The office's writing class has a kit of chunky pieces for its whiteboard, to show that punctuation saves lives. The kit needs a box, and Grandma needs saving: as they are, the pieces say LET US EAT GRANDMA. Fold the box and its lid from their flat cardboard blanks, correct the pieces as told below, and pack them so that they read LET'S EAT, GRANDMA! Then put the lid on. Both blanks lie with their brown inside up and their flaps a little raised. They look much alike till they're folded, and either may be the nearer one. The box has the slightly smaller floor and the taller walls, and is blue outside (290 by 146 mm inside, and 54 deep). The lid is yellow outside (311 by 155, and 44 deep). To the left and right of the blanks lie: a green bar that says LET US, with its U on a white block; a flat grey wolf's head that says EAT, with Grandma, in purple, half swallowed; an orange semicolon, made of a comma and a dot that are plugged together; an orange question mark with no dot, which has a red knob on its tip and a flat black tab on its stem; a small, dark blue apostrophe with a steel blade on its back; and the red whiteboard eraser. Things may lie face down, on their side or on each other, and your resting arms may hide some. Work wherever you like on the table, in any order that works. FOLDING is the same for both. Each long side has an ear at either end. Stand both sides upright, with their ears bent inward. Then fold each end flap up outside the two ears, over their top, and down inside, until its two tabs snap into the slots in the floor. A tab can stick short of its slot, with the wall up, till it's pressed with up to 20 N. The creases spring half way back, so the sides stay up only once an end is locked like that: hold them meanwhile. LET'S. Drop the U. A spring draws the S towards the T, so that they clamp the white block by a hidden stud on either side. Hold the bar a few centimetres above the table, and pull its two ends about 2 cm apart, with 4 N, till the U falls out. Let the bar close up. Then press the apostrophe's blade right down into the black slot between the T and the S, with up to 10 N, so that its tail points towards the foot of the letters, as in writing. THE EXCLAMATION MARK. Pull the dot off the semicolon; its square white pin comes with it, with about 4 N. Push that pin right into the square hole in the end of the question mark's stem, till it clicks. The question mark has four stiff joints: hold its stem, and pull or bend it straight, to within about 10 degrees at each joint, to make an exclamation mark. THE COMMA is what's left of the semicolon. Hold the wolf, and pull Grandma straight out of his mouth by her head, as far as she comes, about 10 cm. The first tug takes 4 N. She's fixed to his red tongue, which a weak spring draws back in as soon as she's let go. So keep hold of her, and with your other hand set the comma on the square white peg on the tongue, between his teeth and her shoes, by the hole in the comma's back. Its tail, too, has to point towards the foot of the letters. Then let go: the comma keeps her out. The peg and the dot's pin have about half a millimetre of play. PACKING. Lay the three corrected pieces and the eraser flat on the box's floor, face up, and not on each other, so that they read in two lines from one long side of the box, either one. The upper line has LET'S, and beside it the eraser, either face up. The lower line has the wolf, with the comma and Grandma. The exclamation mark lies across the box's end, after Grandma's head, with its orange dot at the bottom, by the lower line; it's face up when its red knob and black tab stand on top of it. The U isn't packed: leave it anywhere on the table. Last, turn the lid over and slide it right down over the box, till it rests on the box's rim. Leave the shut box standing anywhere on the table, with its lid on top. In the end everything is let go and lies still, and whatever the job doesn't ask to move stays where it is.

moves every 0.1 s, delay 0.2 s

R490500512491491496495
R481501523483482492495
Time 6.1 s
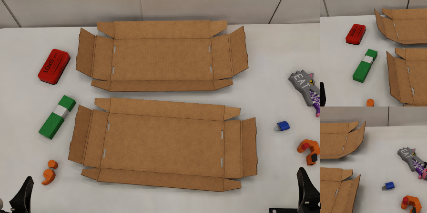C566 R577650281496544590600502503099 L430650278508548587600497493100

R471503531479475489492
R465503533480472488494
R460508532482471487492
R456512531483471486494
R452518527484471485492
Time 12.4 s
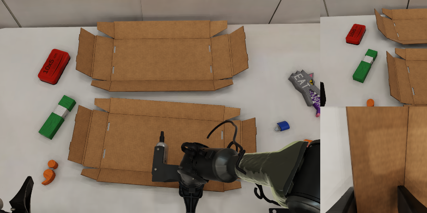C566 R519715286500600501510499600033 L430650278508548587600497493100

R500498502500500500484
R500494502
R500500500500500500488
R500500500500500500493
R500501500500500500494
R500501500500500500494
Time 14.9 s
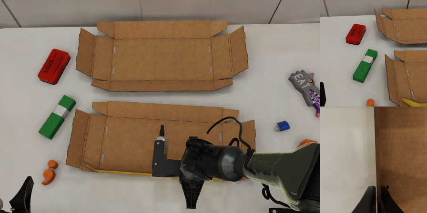C566 R518711290497600506509494599003 L430650278508548587600497493100

R501501499
R500500500500500500498
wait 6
R508499499498499499498 L502495509494507510500
R516499498497497498498 L504490519488514520500
R522498497496495497498 L505489525486520526500
R526497497496494497498 L506489527487523527500
R520497497497496497498 L507492527489523524500
R514497497497497497498 L507494528491522522500
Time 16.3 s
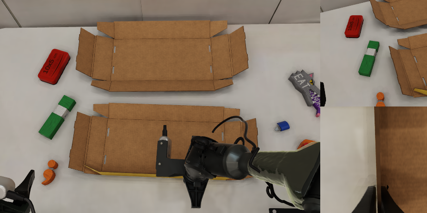C566 R522711290498600504505497600003 L431648285509563577595517475100

R509498497498499498498 L508497528492522520500
R508498497 L508499528492521519500
R507504496 L509501528492522518500
R506511497 L509502528492521516500
R506510497 L510504527493521514500
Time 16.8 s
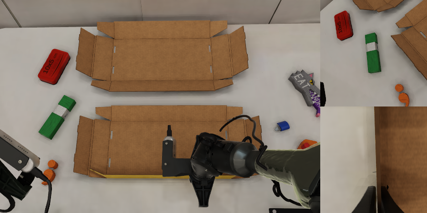C566 R524711290498600503503497600003 L434649297509578562572537442100

R506508497 L512505526494520513500
R507508496498500497498 L513507525494520511500
R507508496498500497498 L513509525494520511500
R507508496498500497498 L511511525494520511500
R507508496498500497498 L512512524494520510500
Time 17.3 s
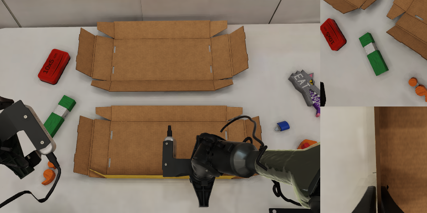C566 R524711290497600503503497600003 L437653307509587549547540421100

R507508496498500497498 L512512523494519509500
R507508496498500497498 L512513522494519509500
R507508496498500497498 L512515521494518508500
R507508496498500497498 L512516520494518508500
R507508496498500497498 L512518519494518507500
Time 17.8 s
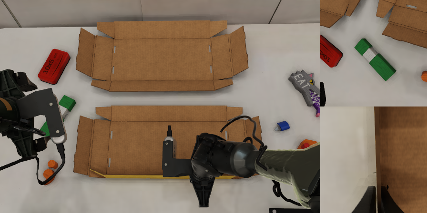C566 R524711290497600503503497600003 L441660315508593537519535408100

R507508496498500497498 L511517519494518507500
R507508496498500497498 L511518518494518507500
R507508496498500497498 L511519517494518506500
R507508496498500497498 L511520516495518506500
R507508496498500497498 L511521515495518506500
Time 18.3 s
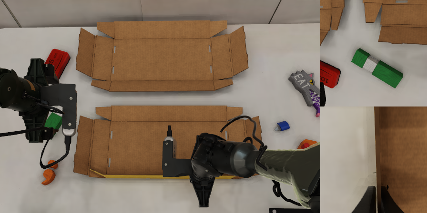C566 R524711290497600503503497600003 L445667321506596526497526404100

R507508496498500497498 L511522514495517505500
R507508496498500497498 L511522513494517505500
R507508496498500497498 L510523512494517505500
R507508496498500497498 L510523512494517504500
R507508496498500497498 L510524510494516504500
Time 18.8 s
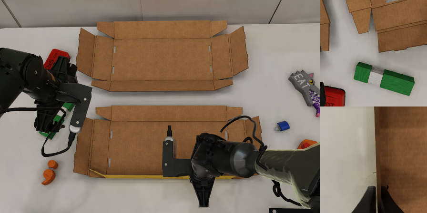C566 R524711290497600503503497600003 L449678327504599515471515405100

R507508496498500497498 L510524510495516504500
R507508496498500497498 L510524508495516503500
R507508496498500497498 L509524508494516503500
R507508496498500497498 L508525507494516503500
R507508496498500497498 L509525506494516503500
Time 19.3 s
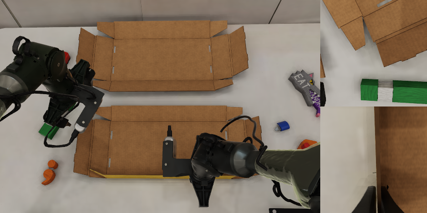C566 R524711290497600503503497600003 L452688330501600506452505413100

R507508496498500497498 L506517503496511502500
R507508496498500497498 L504508502498507501500
R507508496498500497498 L502501501500503500500
R507508496498500497498 L502499501
R507508496498500497498
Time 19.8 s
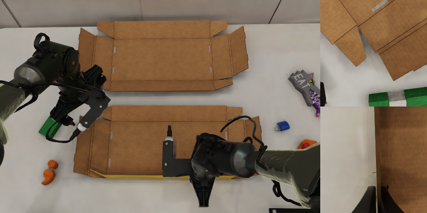C566 R524711290497600503503497600003 L453694332499600502443501418100

R507508496498500497498
R507508496498500497498
R507508496498500497498
R507508496498500497498
R507508496498500497498
R507508496498500497498
R507508496498500497498
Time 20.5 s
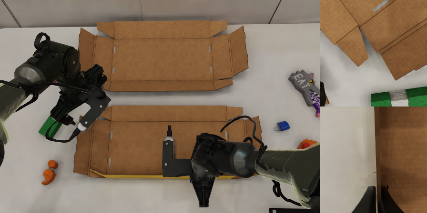C566 R524711290497600503503497600003 L454693332500600502442502419100

R507508496498500497498
R506509496498500497498 L494503502
R505510496498500497498 L488505505
R505510496498500497498 L483507508
R506510496498500497498 L480507510
R506510496498500497498 L486505507
R506510496498500497498 L492502504
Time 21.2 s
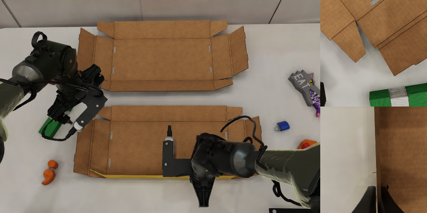C566 R524711290497600503503497600003 L449695334499600501441501419100

R505510496498500497498 L497514502
R505510496498500497498 L499527501
R506510496498500497498 L499535500
R506510496498500497498 L499534498
R506510497498500497498 L499528498
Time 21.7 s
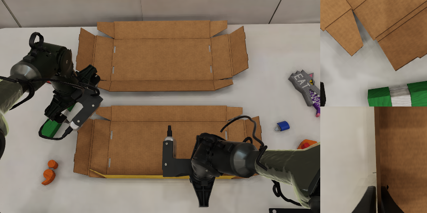C566 R524711290497600503503497600003 L448703335500600502441501419100

R505510496498500497498 L499518497
R505510496498500497498 L500515497
R505510496498500497498 L500514497
R506510496498500497498 L500514497
R506510497498500497498 L500513496
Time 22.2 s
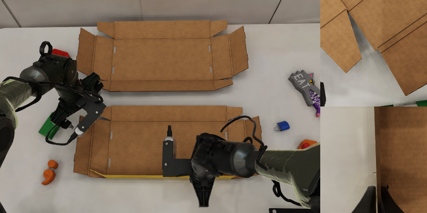C566 R524711290497600503503497600003 L448709335500600503441502419100

R506510497498500497498 L500512496
R506510496498500497498 L500512496
R505510496498500497498 L500512496
R505510496498500497498 L500510496
R505510496498500497498 L500507496
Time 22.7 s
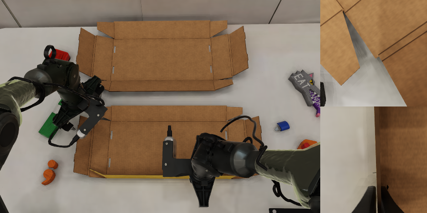C566 R524711290497600503503497600003 L448714335499600503441502419100

R506510496498500497498 L500504496
R506510497498500497498 L500503496
R506510497498500497498 L501503496
R505510496498500497498 L501502497
R505510496498500497498 L501502497
